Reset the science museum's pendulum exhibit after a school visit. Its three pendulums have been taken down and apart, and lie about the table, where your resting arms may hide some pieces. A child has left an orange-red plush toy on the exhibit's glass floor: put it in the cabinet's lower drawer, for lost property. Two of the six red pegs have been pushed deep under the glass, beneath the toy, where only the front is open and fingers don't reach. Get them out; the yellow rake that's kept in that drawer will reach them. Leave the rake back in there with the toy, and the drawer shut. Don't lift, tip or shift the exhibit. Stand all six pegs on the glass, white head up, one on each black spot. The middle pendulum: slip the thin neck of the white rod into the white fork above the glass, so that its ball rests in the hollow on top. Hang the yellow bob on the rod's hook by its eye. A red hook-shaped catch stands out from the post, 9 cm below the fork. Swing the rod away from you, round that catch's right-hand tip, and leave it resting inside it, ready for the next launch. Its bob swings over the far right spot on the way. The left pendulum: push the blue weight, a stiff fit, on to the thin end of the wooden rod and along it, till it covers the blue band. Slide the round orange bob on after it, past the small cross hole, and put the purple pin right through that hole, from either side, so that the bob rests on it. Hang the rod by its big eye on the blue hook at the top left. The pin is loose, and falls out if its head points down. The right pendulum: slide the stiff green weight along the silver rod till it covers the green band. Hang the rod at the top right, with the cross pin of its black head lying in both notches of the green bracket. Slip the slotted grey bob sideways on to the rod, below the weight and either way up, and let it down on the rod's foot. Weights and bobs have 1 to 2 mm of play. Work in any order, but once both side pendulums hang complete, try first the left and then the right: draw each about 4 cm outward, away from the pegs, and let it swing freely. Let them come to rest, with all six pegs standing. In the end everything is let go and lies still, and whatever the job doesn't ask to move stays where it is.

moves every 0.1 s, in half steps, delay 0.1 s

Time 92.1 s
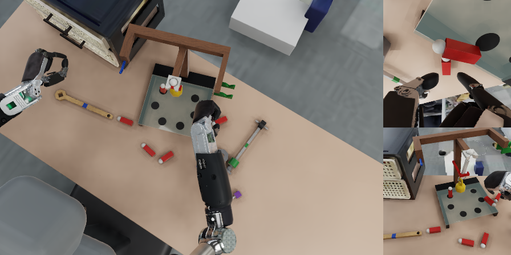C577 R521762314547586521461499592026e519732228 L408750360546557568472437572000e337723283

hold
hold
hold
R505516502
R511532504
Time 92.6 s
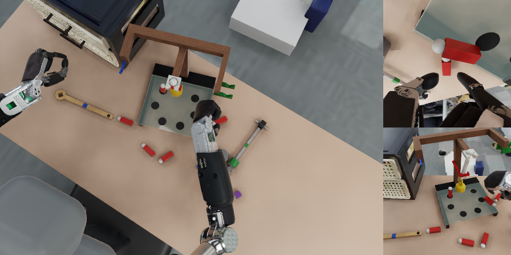C577 R522763314547586521461499592026e519731228 L408750360546557568472437572000e337723283

R513540505
R513540505
R508530503e502492506
R505520502e504490505
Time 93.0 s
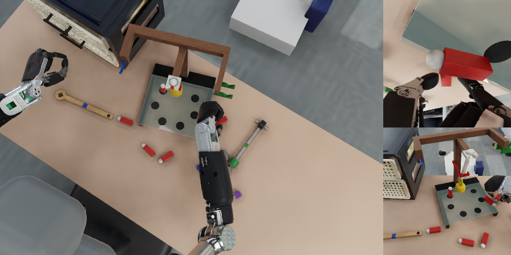C577 R524770315547586521461499592026e518731229 L408750360546557568472437572000e337723283

R504510500
R499506498
R497504499
R497504499
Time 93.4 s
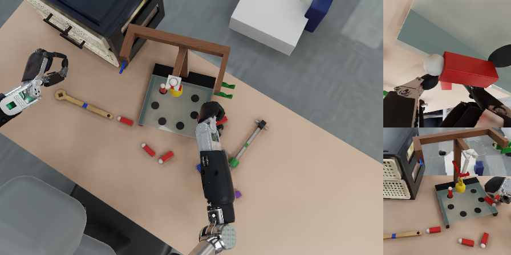C577 R525772315547586521461499592026e519730229 L408750360546557568472437572000e337723283

R497504499
R497504499
R497502499
hold
R497504499498500501471
R497504499498500501471
R497500499500500500490
R497500499500498500490
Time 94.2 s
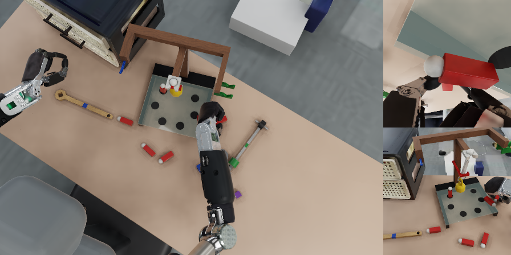C577 R525772315547586521461499592015e519730229 L408750360546557568472437572000e337723283

R498500501500498500490
R500502500
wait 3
R497484499
R497468499
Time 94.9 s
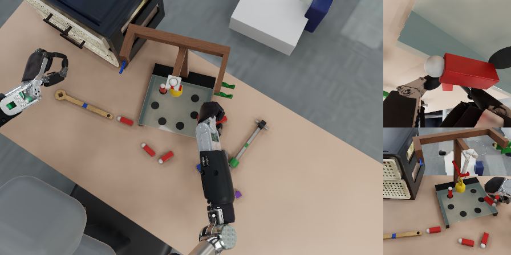C577 R525771315547586521461499592015e519730229 L408750360546557568472437572000e337723283

R488448488504508515490
R478434475506514530490
R470430465508518540490e532484462
R466428460511522545490e540472457
